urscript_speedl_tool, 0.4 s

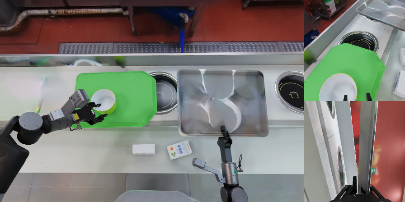R 283 779 203, -2 -10 100, 12 -99 -10, 6. L -221 705 260, 56 69 46, 52 14 -84, 43. Camera 949, -2 92 39, 100 2 0

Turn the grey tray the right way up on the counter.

speedl(in_tool([0.001, -0.095, -0.015, 0.23, -0.07, -0.26]), a=5) # right
rq_move(255) # right
speedl(in_tool([0.000, 0.000, 0.000, 0.00, 0.00, 0.00]), a=5) # left
rq_move(102) # left
